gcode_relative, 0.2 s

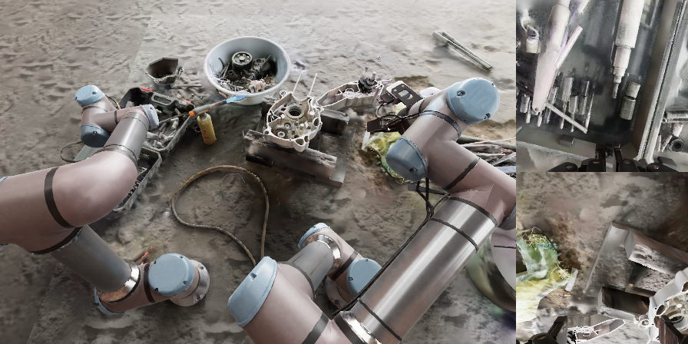R 373 -325 419, 49 2 -87, -3 100 1, 88. L 475 529 121, -2 -13 -99, 99 -13 0, 9. Camera -112 14 1028, 49 3 -87, 3 -100 -1

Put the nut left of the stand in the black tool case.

T2 G91 G1 X-1.3 Y-0.4 Z-47.3 A0.0 B0.0 C0.0 S0.3
